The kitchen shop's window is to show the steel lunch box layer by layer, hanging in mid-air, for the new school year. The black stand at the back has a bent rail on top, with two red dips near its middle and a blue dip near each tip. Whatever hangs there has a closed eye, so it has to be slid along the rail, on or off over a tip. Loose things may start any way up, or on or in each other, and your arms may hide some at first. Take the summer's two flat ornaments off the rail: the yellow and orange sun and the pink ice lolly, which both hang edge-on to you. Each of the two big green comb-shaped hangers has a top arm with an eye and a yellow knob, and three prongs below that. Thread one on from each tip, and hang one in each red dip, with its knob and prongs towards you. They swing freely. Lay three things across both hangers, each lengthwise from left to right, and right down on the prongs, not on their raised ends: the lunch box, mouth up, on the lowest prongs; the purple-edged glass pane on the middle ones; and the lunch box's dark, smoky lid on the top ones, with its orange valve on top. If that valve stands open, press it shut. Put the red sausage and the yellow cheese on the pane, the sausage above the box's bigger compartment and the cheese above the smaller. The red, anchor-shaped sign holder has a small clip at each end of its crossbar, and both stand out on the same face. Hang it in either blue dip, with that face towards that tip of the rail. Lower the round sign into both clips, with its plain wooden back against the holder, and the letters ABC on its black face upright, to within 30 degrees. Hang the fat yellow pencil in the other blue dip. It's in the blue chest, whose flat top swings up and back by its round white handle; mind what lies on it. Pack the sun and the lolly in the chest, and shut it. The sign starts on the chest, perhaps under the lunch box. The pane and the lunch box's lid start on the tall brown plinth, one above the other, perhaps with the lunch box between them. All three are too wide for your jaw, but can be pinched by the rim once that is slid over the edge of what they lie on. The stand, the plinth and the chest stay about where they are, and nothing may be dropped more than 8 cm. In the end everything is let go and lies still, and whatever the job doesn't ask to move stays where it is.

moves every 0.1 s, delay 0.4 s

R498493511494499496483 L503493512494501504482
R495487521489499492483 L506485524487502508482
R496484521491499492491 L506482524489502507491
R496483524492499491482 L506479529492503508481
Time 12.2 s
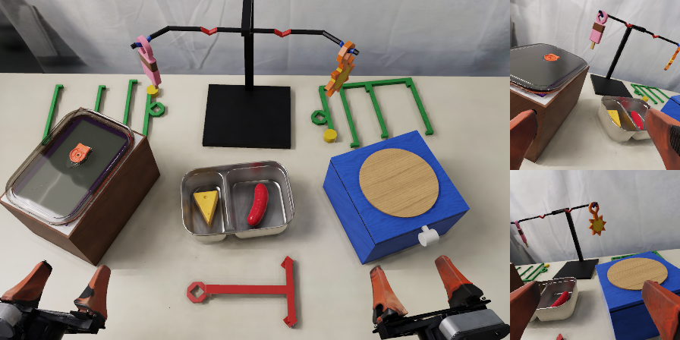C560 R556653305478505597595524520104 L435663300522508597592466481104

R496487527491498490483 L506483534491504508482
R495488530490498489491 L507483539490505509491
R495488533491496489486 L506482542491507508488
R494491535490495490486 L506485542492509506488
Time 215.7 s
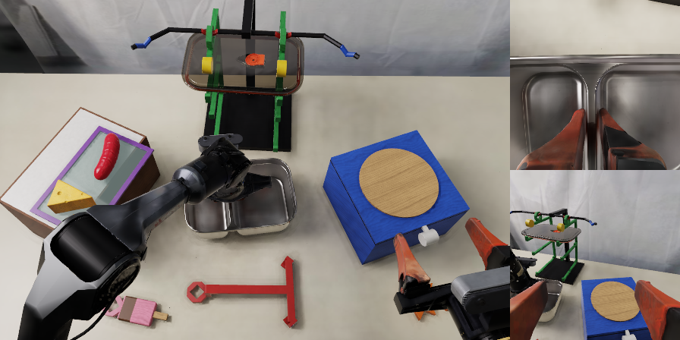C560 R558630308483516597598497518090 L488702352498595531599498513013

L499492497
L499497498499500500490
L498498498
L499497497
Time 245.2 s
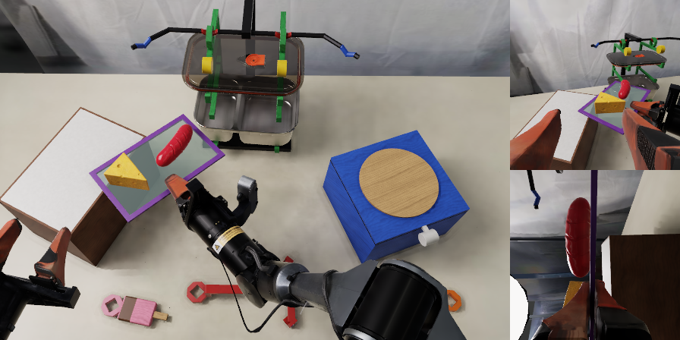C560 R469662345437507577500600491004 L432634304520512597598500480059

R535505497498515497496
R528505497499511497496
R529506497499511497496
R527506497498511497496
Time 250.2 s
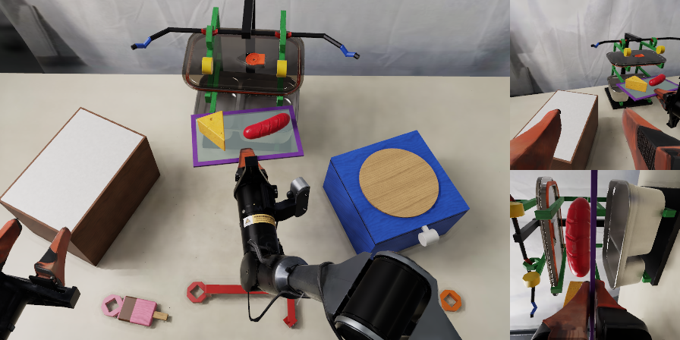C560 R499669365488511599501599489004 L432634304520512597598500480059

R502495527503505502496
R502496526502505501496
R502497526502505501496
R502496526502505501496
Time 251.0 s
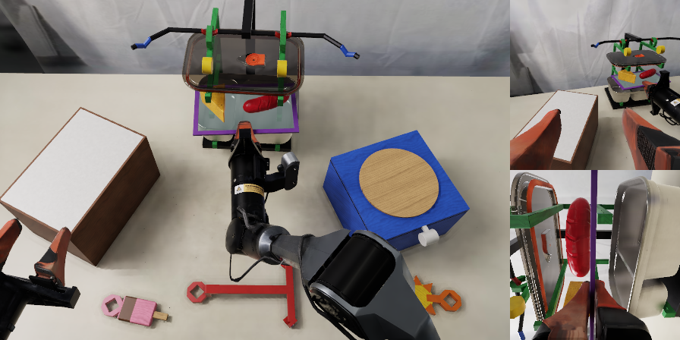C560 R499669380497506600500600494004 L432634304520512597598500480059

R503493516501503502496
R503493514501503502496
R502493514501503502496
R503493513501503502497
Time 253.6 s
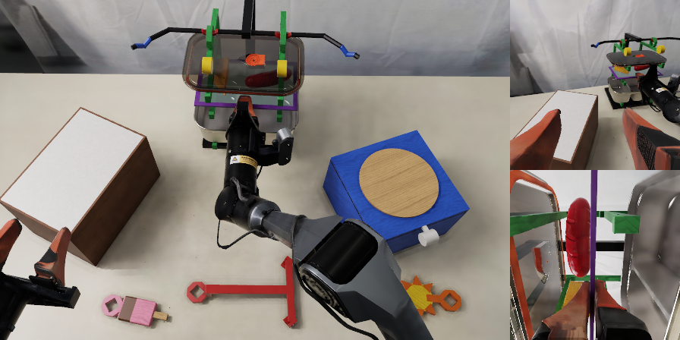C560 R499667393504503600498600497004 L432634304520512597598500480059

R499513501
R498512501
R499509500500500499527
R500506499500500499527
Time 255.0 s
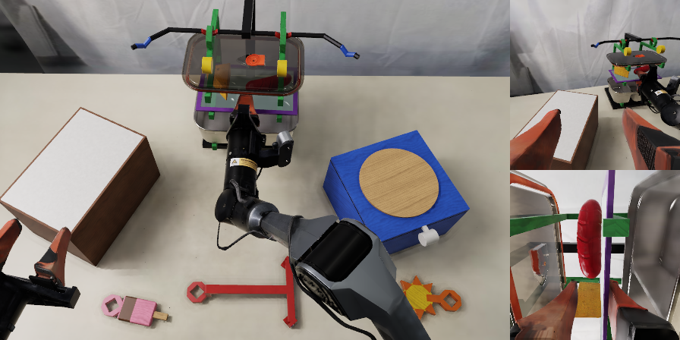C560 R500668393505500600497600501029 L432634304520512597598500480059

R500507500
R500504499
hold
hold
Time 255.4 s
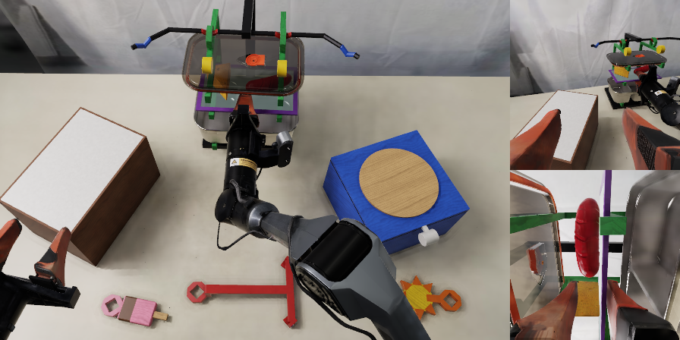C560 R499669393505501600497600499029 L432634304520512597598500480059

hold
hold
hold
R500499490 L511511502495506504482
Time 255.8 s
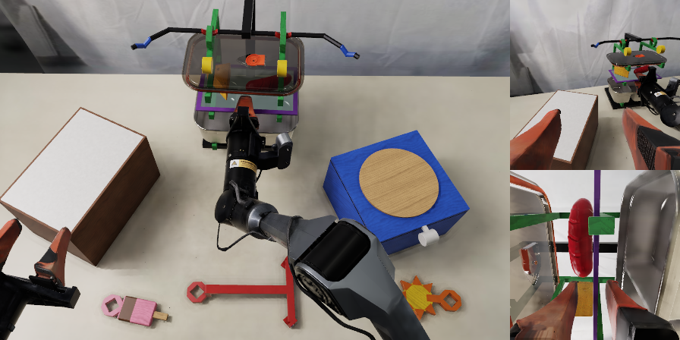C560 R499670393505502600498600498029 L432634304520512597598500480059

R501499479500500501500 L522521503490511507482
R501498466 L530530505486515509489
R501493459501501503500 L532535506484516510500
R501490469502501503500 L522526504488511507500
R502481474495497504519 L523526504488512507500
R505473476488493504519 L527529504486514508500
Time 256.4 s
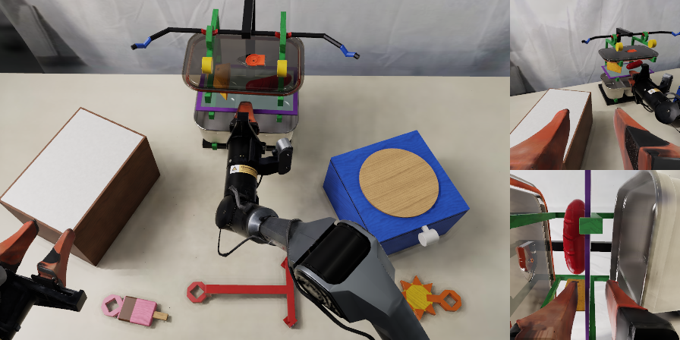C560 R500672389505504600499600496029 L436636304527517595596502472042

R505476483489494504510 L521523503489512507500
R503476480488492504513 L523523502489514507500
R503477476486489504512 L526523503489515507500
R503484481489491503506 L522518502491512506500
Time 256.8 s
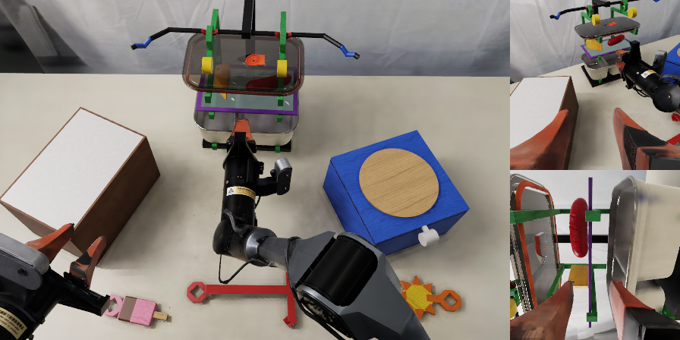C560 R498670378502508600498600492042 L444644306538532587591507458040

R503480479489489504500 L524519501491513506500
R506477476488487505500 L528522501490515507500
R506482481490489504500 L523518500492513506500
R506478479491488505500 L525520499492514506500
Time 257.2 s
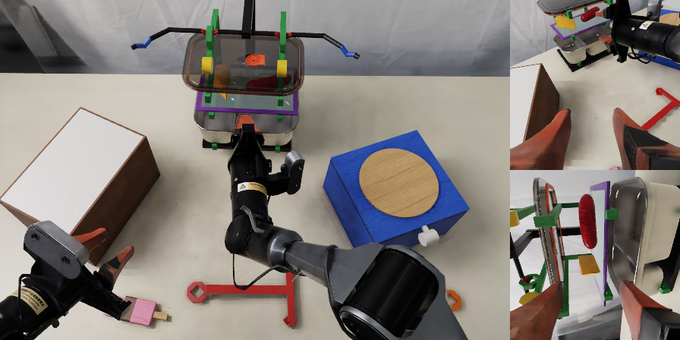C560 R498661371490523597494597476059 L452653307548548574581508442040

R506477475491485505500 L529522499491515506500
R506481478493488504500 L525519499493513505500
R505478476494487505500 L526519499493514505500
R506476473494485506500 L528521499493515506500
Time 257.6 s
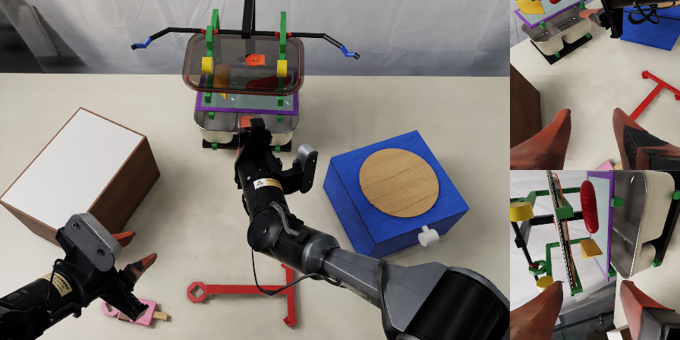C560 R499656365478532592494594466059 L458658308553556564573509432040

R506478476495486506500 L526518499494514505500
R506476474496486506500 L527520498494515505500
R506474471497484506500 L530523498494516505500
R506476472497486506500 L528521498495515504500
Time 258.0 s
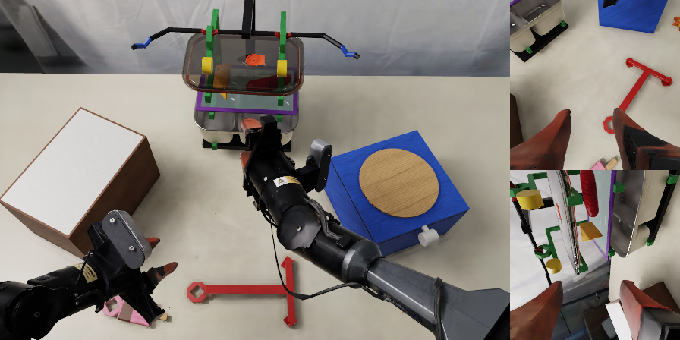C560 R499649357463538585494590457059 L466665308557565550561507421040

R506474470498485506500 L530522498495515504500
R507474468499485507500 L532524499495515504500
R507474468499485507500 L531523499496515504500
R506472468500485508500 L532525499497515503500
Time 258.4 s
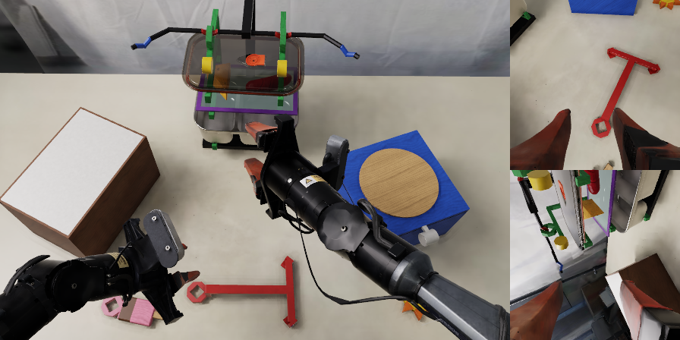C560 R501641349447539575495588452059 L474673308560572535546505411040

R506473467500485508500 L534526498497515502500
R505474467500485508500 L534526498497515502500
R503480474500489506500 L525518499498511501500
R503483478500491505500 L522516499498508501500
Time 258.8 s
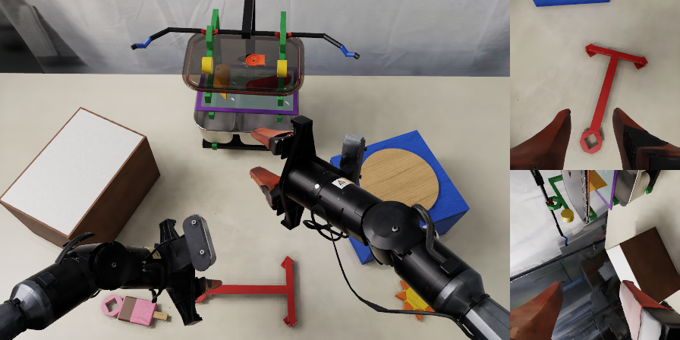C560 R502632339433535565497587450059 L484680308561577521530502405040

R503484480501493505500 L520515500498507500500
R504484482501494505500 L519514500498506500500
R503486483501494505500 L517512499498506499500
R503489486500495504500 L514510499498505499500
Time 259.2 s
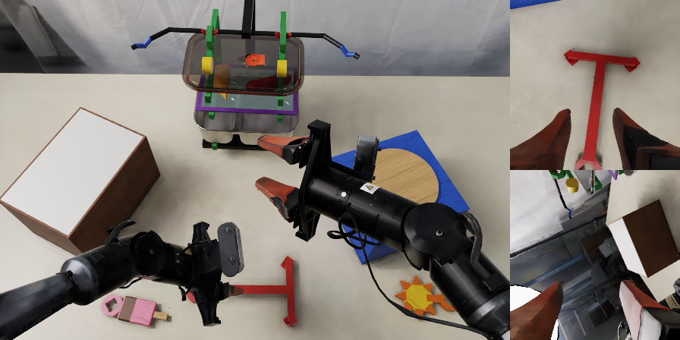C560 R503624330421529554498587450059 L493689308560579509514500401040

R502491489500496504500 L512508499499504499500
R502492490500497503500 L511507499499503499500
R502492490500497503500 L510507499498503500500
R502492490500497503500 L510506499498503500500
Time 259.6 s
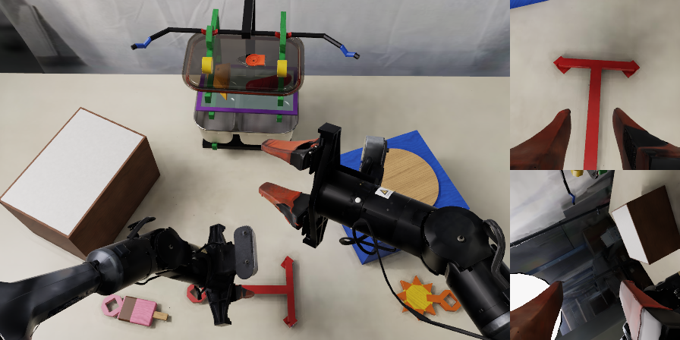C560 R504619326418526550497587451059 L498693308560580505509499400040

R502492491500497503500 L510506499498503499500
R502493493500498503500 L508505499
R502495495 L505503499
R501496496 L504501499
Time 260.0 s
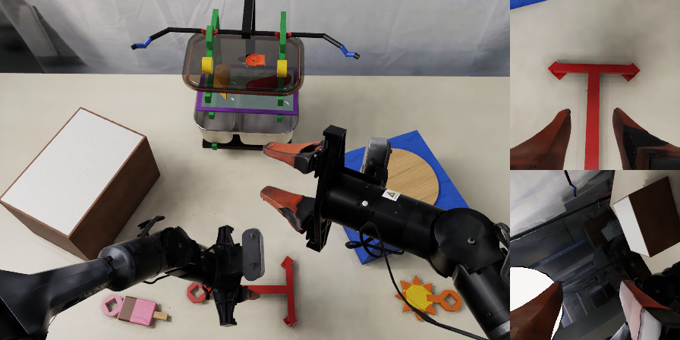C560 R505617323415523547497587451059 L501695309560580502506499400040

R501497496 L504501499
R501497497 L503501499
R501497497 L503501499
R501498497 L503500499
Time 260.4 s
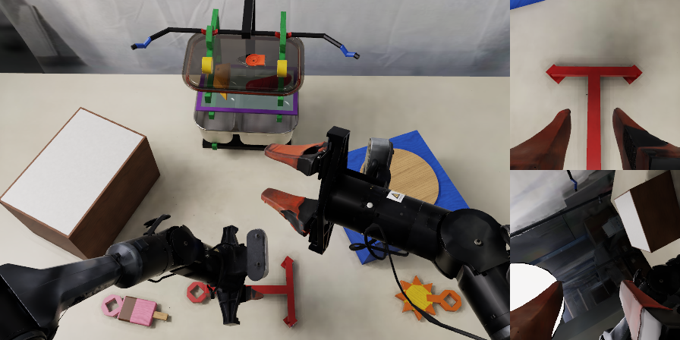C560 R505616322414522546496587451059 L502697309561580501504499400040

R501499498 L502500498
L501500498
L500500498
hold
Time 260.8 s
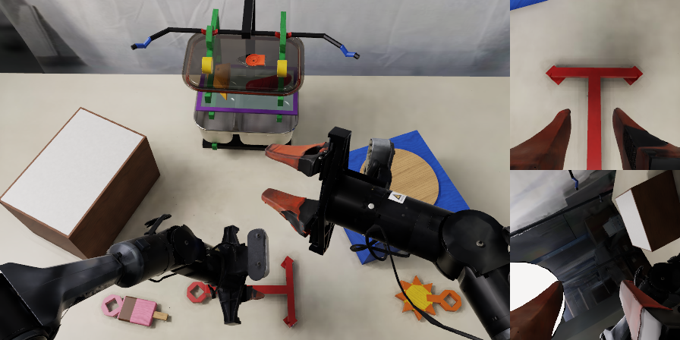C560 R505615321414521546496588452059 L502697309561579501504498400040

hold
hold
hold
hold
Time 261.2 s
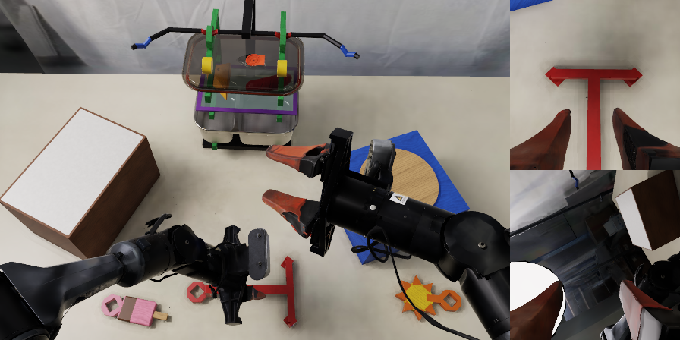C560 R505615321414521546496587452059 L503697309561579500504498400040

L505507500
L510514501501501499500
L509512501
L509512503
L509511504
L509512503
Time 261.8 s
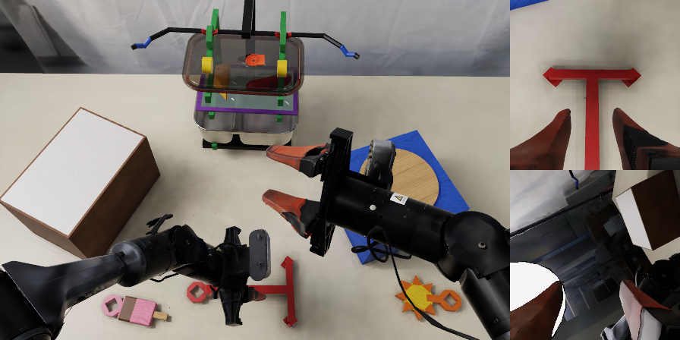C560 R505615321414521546495587451059 L504699308561579499502496400040

L507510503
L506508503
L505507503
L505507503
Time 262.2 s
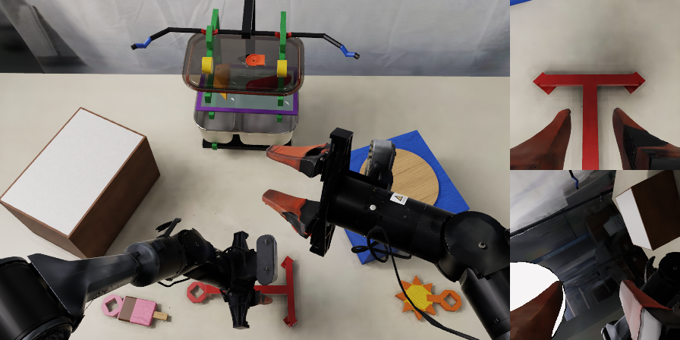C560 R505615321414521546495587451059 L506702308562579499502497400040

L505507503
L504506503
L503503503
L501501503
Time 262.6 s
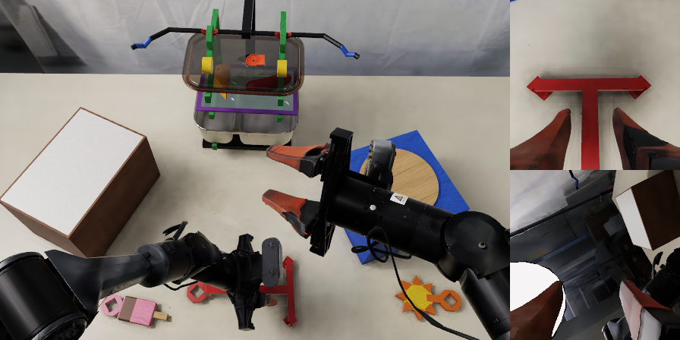C560 R505615321414521546495587451059 L508705308562578499502497400040

L500500502501499500466
L498500501500499501466
L498500500500500501480
L498500500500500501491
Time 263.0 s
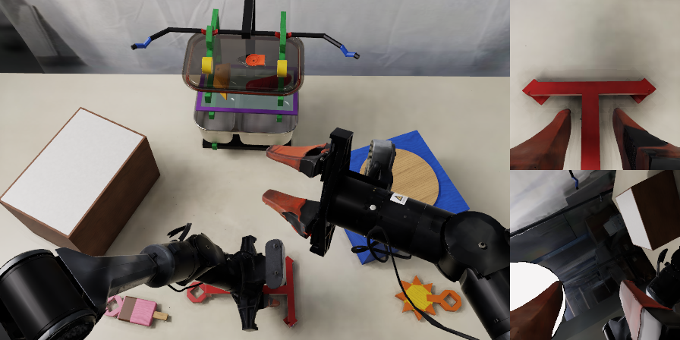C560 R505615321414521546495587451059 L510707308562578499502497400040

L499500500500500500491
L499500500500500500491
hold
hold
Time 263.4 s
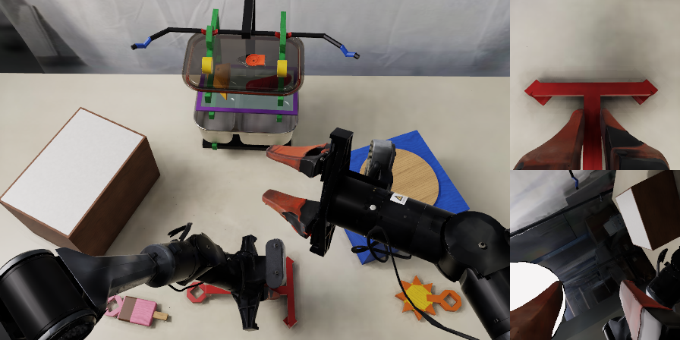C560 R505615321414521546495587451059 L510707309562578499502497400016

L498488501
L498476501
L499469502498497498490
L500467504496496497490
L500472507491491495490
L500477510487488494490
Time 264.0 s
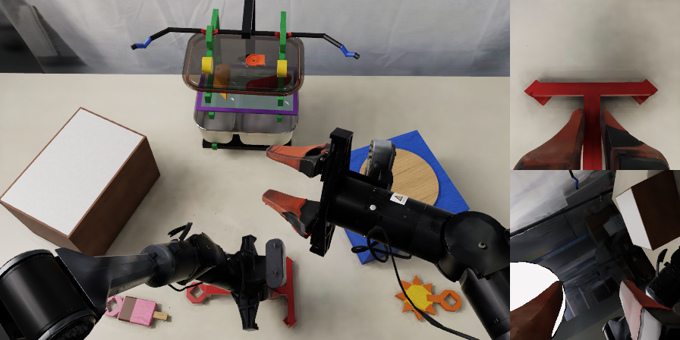C560 R505615321414521546495587451059 L510706308561579499502497400016

L500478511485486493490
L501477512484485492490
L502475513483484491490
L502474513483484491490
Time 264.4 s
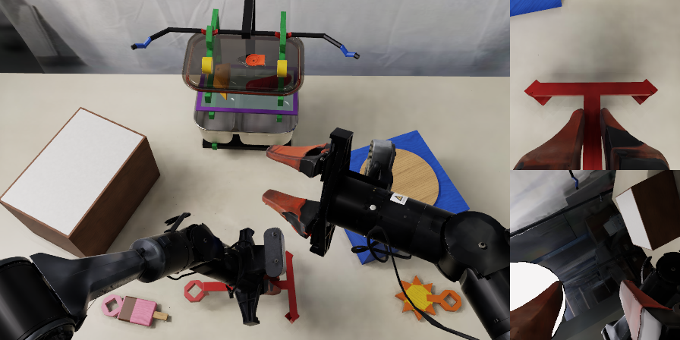C560 R505615321414521546495587451059 L509699309563577497507490401016

L502473513483484491490
L502472514483484491490
L502470515483484491490
L501469516483484490490
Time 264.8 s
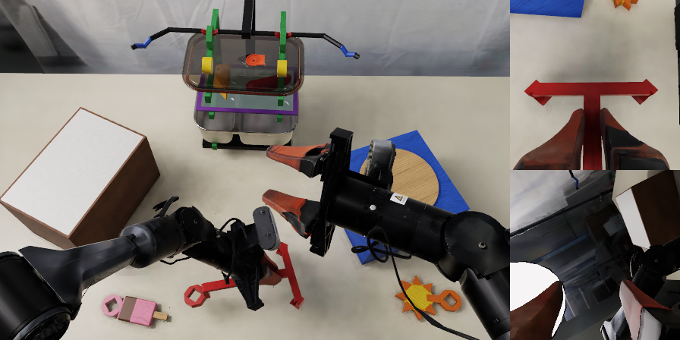C560 R505615321414521546495587451059 L509693312570571494524469408016

L501468516483484490490
L501467516483484490490
L500466517483485490490
L500466518483485490490
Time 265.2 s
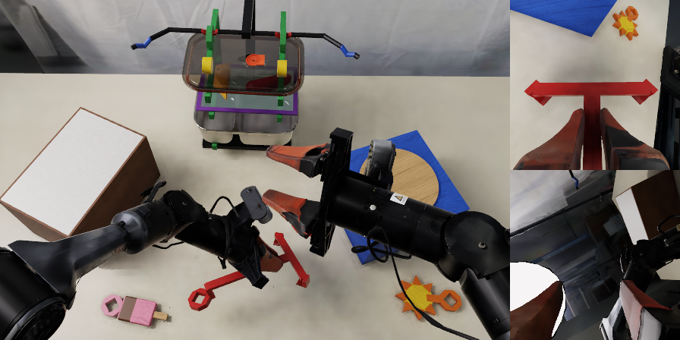C560 R505615321414521546495587451059 L509688316576565494536450421016

L499465519483485490490
L498465519483485489490
L498464519483485489490
L497464519483485489490
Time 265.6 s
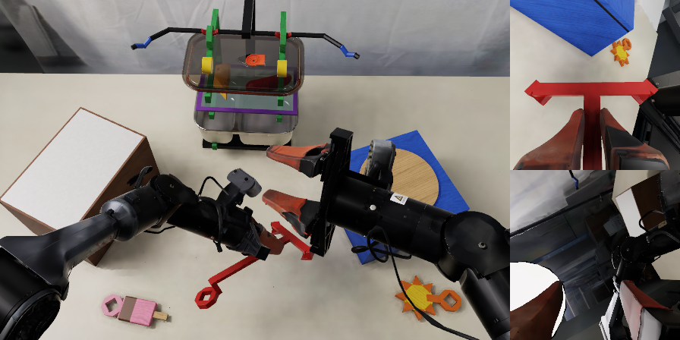C560 R505615321414521546495587451059 L509681319582558496543435437016

L497463520483486489490
L496462521483486489490
L495462521484486489490
L495462521484486489490
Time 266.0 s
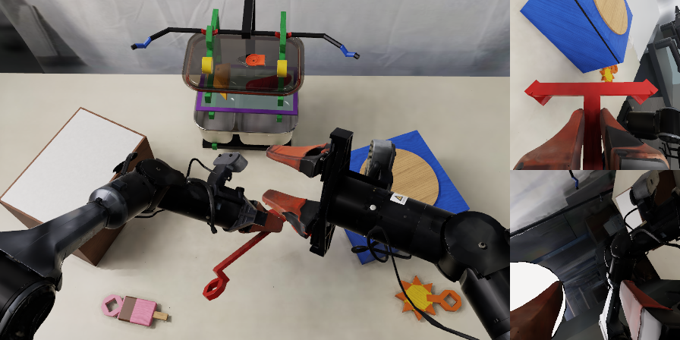C560 R505615321414521546495587451059 L509672325587549501545419463016

L494462522484486489490
L494461522483486488490
L493461522483486488490
L493461522484486488490
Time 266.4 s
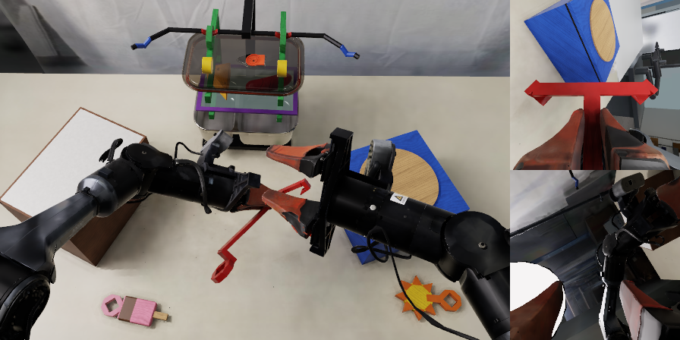C560 R505615321414521546495587451059 L508664331591542506542411484016

L493461522484486488490
L493461521484487489490
L495470514490491492490
L495472513491491492490
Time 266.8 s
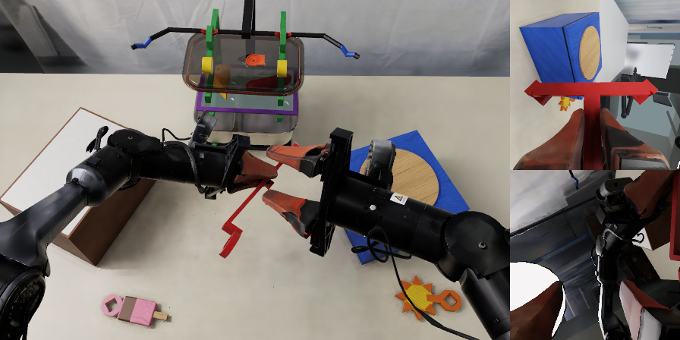C560 R505615321414521546495587451059 L507656338593534514533406509016

L495474513492491493490
L495474514492491493490
L495478511495492494490
L495480510496493495490
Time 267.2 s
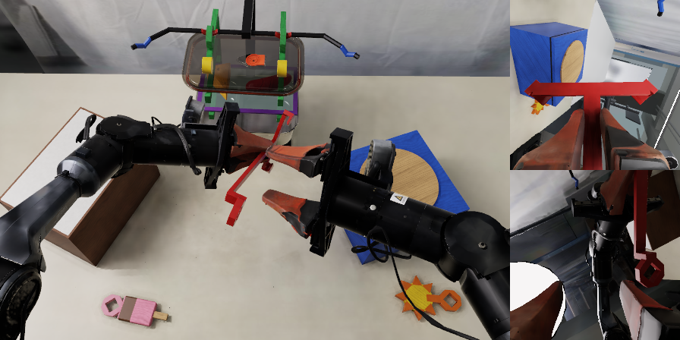C560 R505615321414521546495587451059 L506647343594528521522407529016

L496481509496494495490
L496481509496494495490
L496481509497494495490
L496481510497494496490
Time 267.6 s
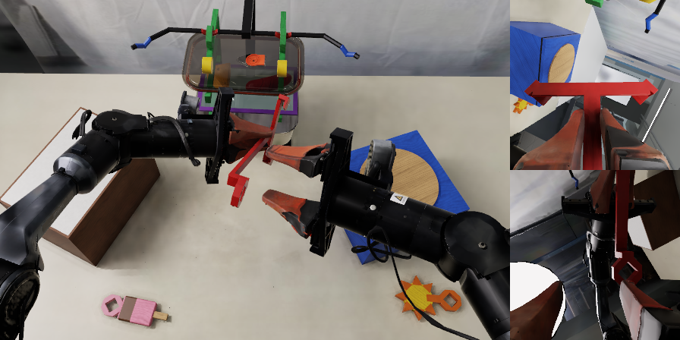C560 R505615321414521546495587451059 L506643346593526525515409539016

L495481509497493496490
L496483508498494496490
L496486505500496497490
L497487504501497498490
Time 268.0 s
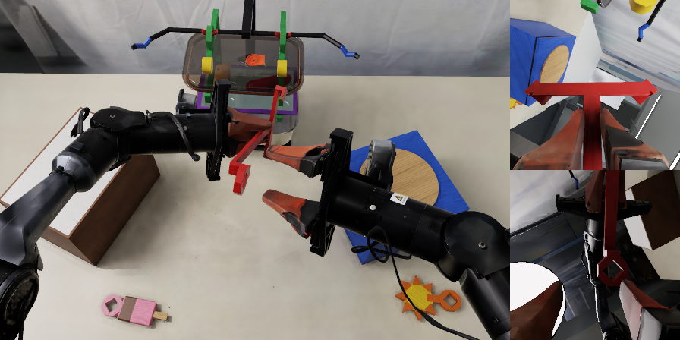C560 R505615321414521546495587451059 L506641348593525528510411545016

L497488503502498498490
L497488503502498498490
L497489502502498499490
L497489502502498499490
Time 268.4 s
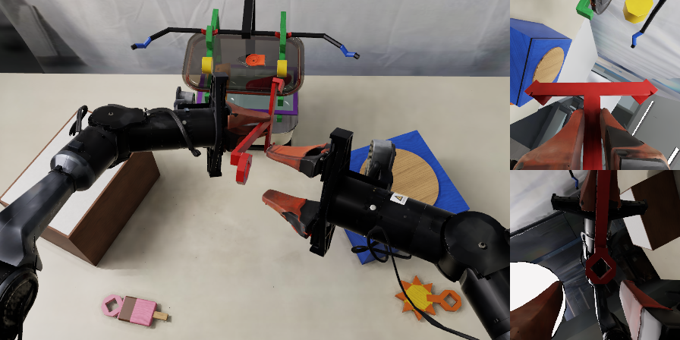C560 R505615321414521546495587451059 L506639350592524531506413549016

L497490502
L498493501
L499497501
hold
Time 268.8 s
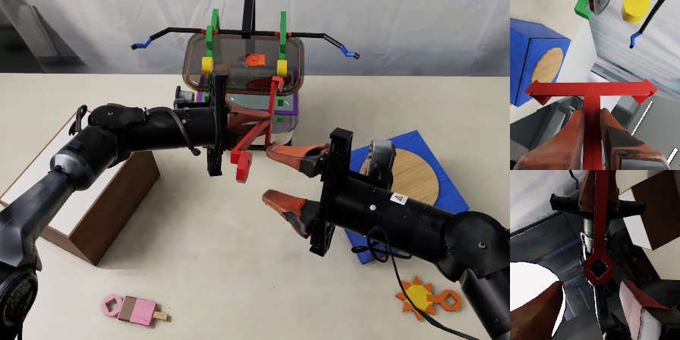C560 R505615321414521546495587451059 L506638350592523532505413549016

hold
hold
R492500506
R485501512
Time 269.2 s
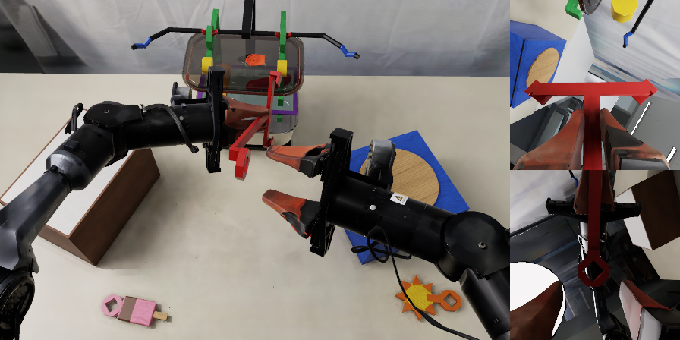C560 R505615321414521546495587451059 L505636351592522533504412548016

R481502515
R481503517500501501500
R487502513
R488501511
R489501510
R491501509
R491501509
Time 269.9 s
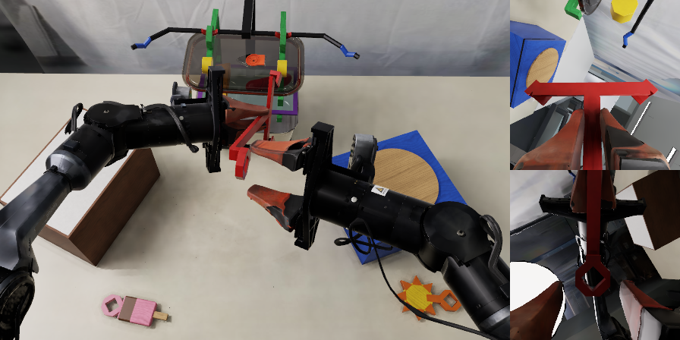C560 R500616323413521544495587450059 L505636351592522533504412548016

R491501508
R490501509
R491501508
R494501507
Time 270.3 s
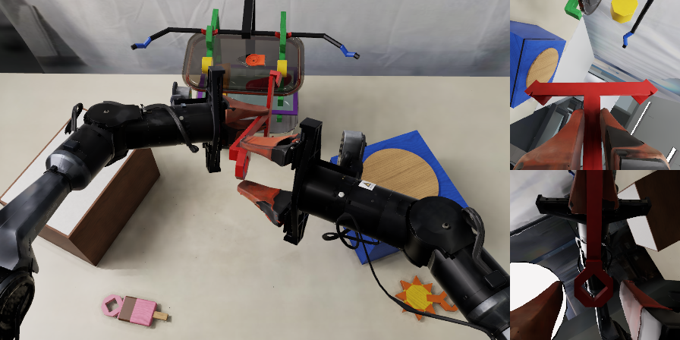C560 R497617325413520545495587450059 L505636351592522533504412548016

R496500505
R499501503501501499466
R501502501500500499466
R500502500500500499480
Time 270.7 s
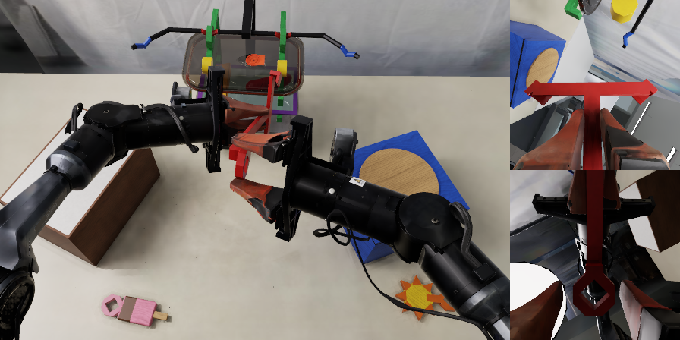C560 R495617326413520545495587450059 L505636351592522533504412548016

R500501500500500499488
R500501501500501499488
R500501501500501499488
hold
